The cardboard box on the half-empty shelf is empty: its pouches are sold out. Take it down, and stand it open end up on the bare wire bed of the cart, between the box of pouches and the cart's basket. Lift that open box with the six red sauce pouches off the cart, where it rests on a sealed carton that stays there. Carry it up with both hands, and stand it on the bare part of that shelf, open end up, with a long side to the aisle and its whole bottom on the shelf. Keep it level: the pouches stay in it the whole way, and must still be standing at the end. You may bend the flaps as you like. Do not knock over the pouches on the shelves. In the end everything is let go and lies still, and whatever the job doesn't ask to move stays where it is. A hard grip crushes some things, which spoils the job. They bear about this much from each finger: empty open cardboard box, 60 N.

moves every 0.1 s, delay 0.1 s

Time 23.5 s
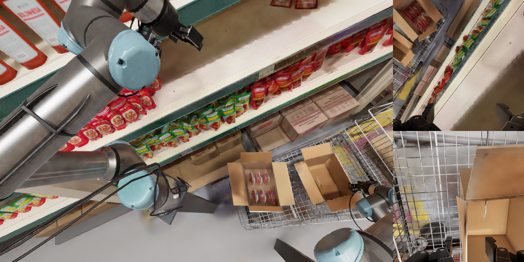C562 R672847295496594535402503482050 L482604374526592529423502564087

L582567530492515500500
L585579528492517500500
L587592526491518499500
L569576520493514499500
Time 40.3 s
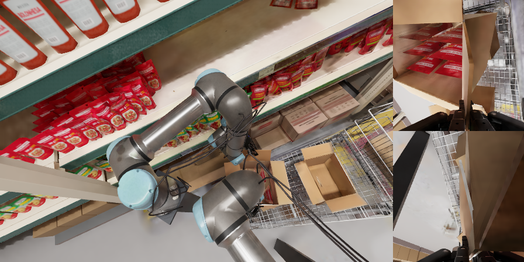C562 R528808265578562497502501600006 L528790336548578459501546589004

R510482510499493500494 L493483510499493500495
R510481511500493500494 L492483510500493500495
R511481511500493500494 L492482510500493500495
R510481511500493500494 L492483510500493500495
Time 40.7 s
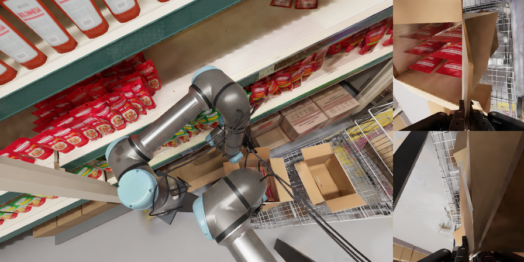C562 R530803267578563502496502600006 L526785339550578462496546589004

R510481511500493500494 L492483510500493500495
R510481511500493500494 L492484510499493500495
R510481511500493500494 L493483510499493500495
R510481512500493500494 L493483510499493500495
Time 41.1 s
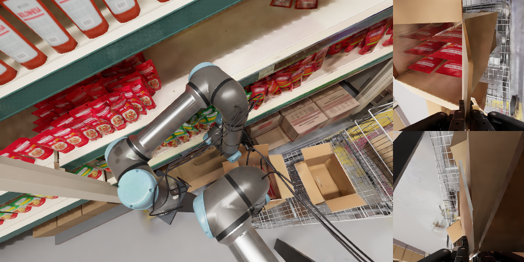C562 R533799270578563505491502600006 L525781341552578464491547588004

R510481512500493500494 L493483509500493500495
R510481512500493500494 L492483509500493500495
R510481512500493500494 L492483509500493500495
R509482511500494500494 L493484509500494499495
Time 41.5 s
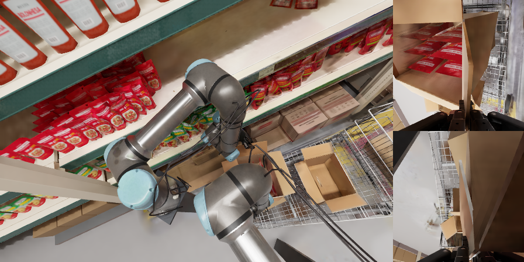C562 R535794272577563510485503599006 L523776343554578467486547587004

R510482511500494500494 L493484508499494499495
R510482511500494499494 L493484508499493499495
R510481512500493499494 L493484508499493500495
R510481512500493499494 L493483508499493500495
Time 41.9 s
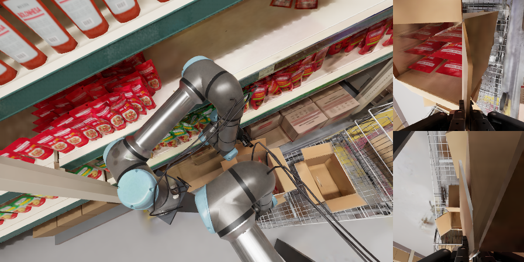C562 R537789275576563514480503598006 L521772345556577470481548586004

R510481512500493500494 L493483508499493500495
R510481513500493500494 L492483508500493500495
R509481512500493500494 L493484508500493500495
R510481512500493500494 L493484507500493500495
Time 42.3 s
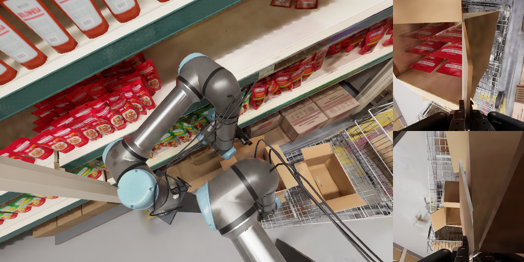C562 R540785278576563518474503597006 L520768347557577472477548584004

R510481512500493500494 L493484507499493500495
R510481513500493500494 L493483507499493499495
R510481513500493500494 L493483507499493499495
R510481513500493500494 L493483507499493499495
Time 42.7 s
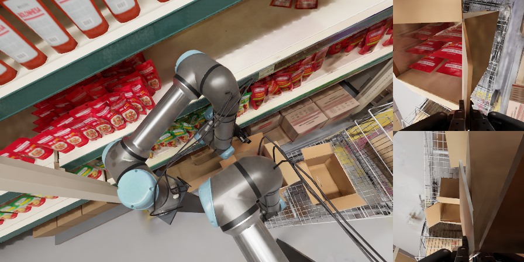C562 R542781280574563522469504595006 L518763349559577475472549583004

R510480513500494500494 L493483507499493500495
R509481512500494500494 L493484506499494500495
R509481513500494500494 L493483506500494500495
R509481513501494499494 L493483506500493500495
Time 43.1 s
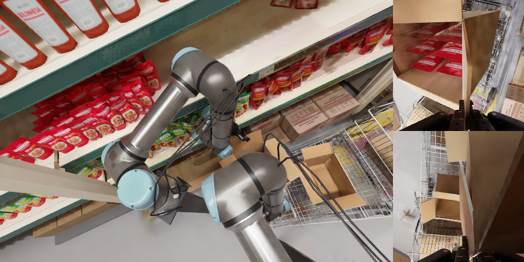C562 R544775284573564526463504593006 L517758350560577478467549580004

R510481513501493499494 L493483506499493499495
R510481513501493499494 L493483505499493499495
R510480513501493500494 L493483505499493499495
R510480513500493500494 L494483505499493499495
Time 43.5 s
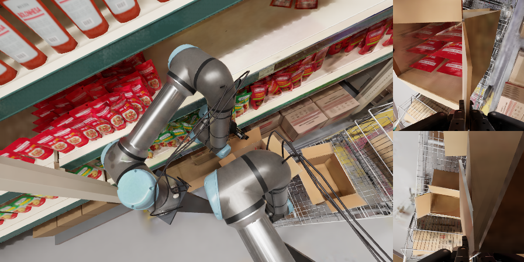C562 R546771286571563530459504591006 L515754352562576480463550578004

R509481513500494500494 L494484505499493500495
R509481513500494500494 L494484505499493500495
R509481513500494500494 L494483505499493500495
R509481513501493500494 L494483504499493499495
